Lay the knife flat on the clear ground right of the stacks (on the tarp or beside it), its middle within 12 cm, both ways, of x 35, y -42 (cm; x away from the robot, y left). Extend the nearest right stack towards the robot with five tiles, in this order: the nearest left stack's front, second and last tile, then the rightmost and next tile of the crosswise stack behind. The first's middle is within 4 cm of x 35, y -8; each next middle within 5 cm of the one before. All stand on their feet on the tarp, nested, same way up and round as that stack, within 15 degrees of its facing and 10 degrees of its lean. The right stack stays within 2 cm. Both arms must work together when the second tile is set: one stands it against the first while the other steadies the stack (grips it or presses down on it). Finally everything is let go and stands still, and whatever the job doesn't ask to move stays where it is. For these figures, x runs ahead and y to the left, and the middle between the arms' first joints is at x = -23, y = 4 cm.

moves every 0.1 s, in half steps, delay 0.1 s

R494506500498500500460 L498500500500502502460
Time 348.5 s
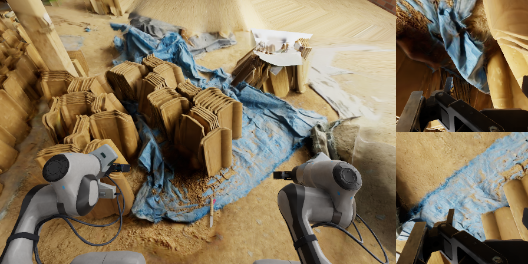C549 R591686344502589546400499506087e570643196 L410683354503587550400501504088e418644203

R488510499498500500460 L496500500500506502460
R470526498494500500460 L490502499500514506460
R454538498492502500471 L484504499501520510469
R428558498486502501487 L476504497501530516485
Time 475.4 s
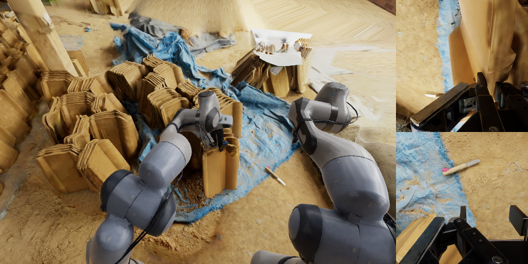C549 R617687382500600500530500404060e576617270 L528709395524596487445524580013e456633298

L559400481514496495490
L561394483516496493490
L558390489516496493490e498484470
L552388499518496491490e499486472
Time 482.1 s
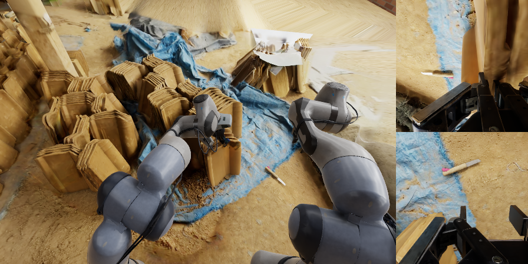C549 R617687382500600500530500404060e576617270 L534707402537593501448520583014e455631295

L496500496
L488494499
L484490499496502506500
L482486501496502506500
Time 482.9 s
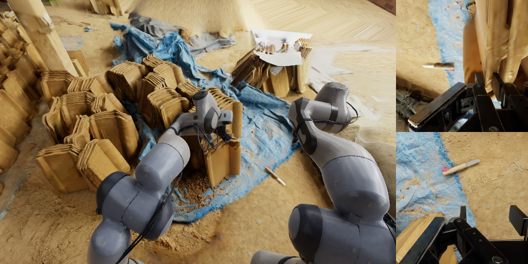C549 R617687382500600500530500404060e576617270 L536701404540592503449520584018e454631295

L479454489495500510500
L473448481495498512523
L465444476495498512523
L459454472495496514523
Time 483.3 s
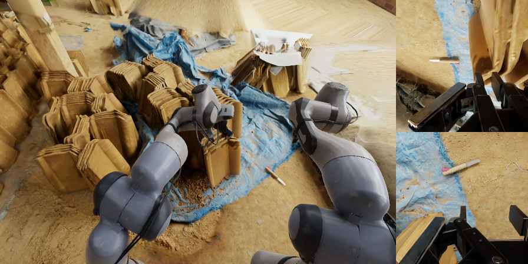C549 R617687382500600500530500404060e576617270 L537690402542591502451521585031e452629294

L454464468495496516510
L457482472495496518500
L461498476495496518500
L465512484495496518500
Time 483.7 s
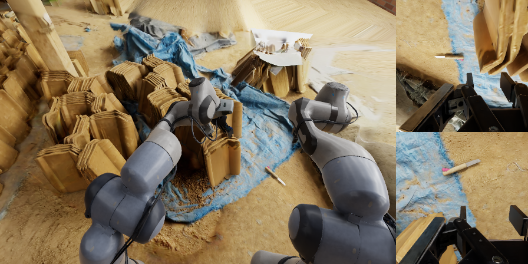C549 R617687382500600500530500404060e576617270 L535683399543590502451522585041e450627293

L467522490495494518500
L468526492495494518500
L466526494495494518500
L466526494495496518500
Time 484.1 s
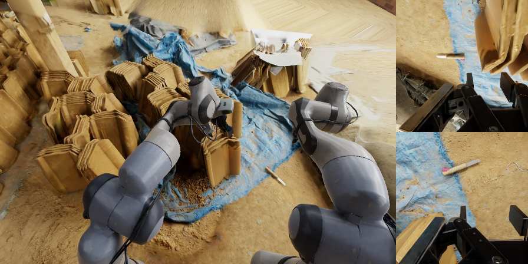C549 R617687382500600500530500404060e576617270 L535681398543590501451522584041e449627292

L466526494497496518500
L474522495497496514500
L484516499499498510500
L492512500
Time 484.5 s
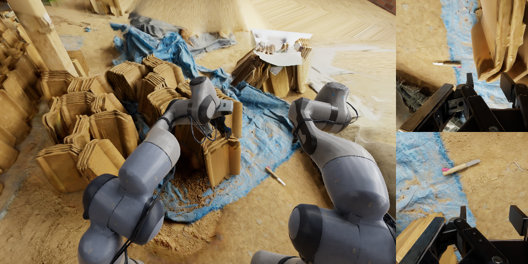C549 R617687382500600500530500404060e576617270 L531684397537593500448520583041e449627292

L496510502
L500506504
L502504504
hold
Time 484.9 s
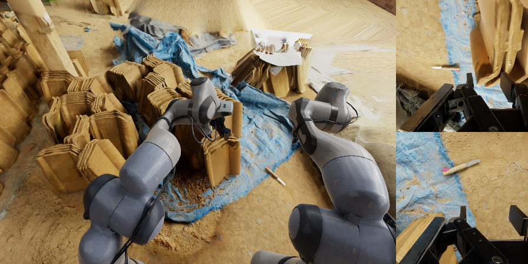C549 R617687382500600500530500404060e576617270 L531685397535594500448520583041e449627292

hold
L502498502
L502496502
L502496502
L502496502
L502496502
L502496502
L502496502
L502498502
hold
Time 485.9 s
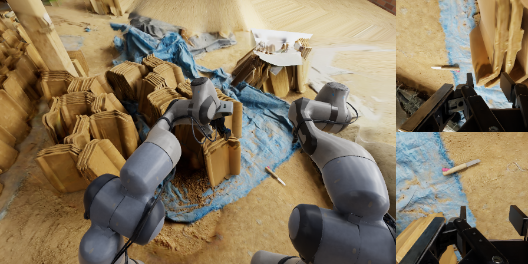C549 R617687382500600500530500404060e576617270 L531685397535594500448520583041e450627292

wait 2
L498500502e500500500
L492502504502498502500e500498498
L482504509502496504500e500498496
L469508516504492508500e500498492
L455512520505490512500e499496490
L441516523507486514500e499494486
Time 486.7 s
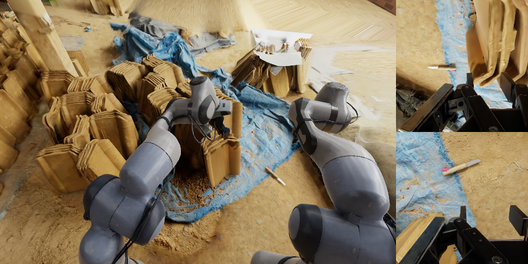C549 R617687382500600500530500404060e576617270 L527684400533594503446516582041e450627291

L429518524507484516500e499494482
L417518526507480518500e497492478
L405516527507478520500e495490476
L395514529509476522500e493490476
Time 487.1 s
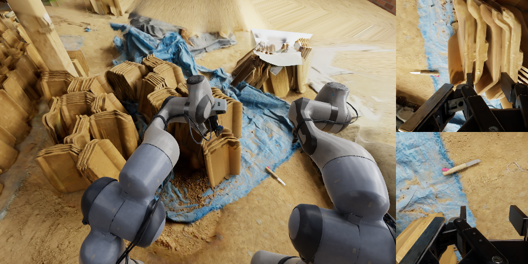C549 R617687382500600500530500404060e576617270 L516684405524597510438507578041e450626289

L385510530511474521500e493488472
L377506526511474521500e490486468
L367502525511472521500e486486467
L359500521511470521500e484484467
